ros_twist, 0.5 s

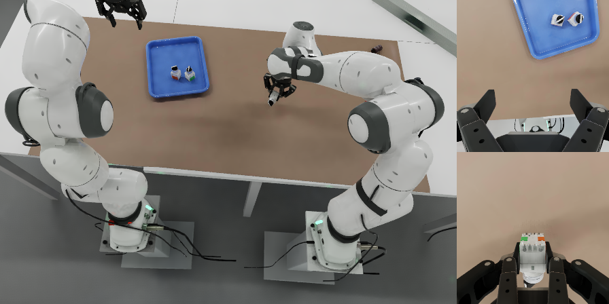R 493 -133 62, -11 12 -99, -40 -91 -6, 32. L 509 407 361, -6 -3 -100, -7 -100 3, 87. Camera -283 16 1114, 43 2 -90, 8 -100 2

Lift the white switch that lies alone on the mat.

right_twist: {linear: {x: 0.033, y: 0.071, z: 0.081}, angular: {x: 0.46, y: 0.45, z: -0.32}}
right_gripper: {position: 0.000}
left_twist: {linear: {x: 0.019, y: -0.097, z: -0.027}, angular: {x: 0.00, y: -0.02, z: -0.17}}
left_gripper: {position: 0.036}
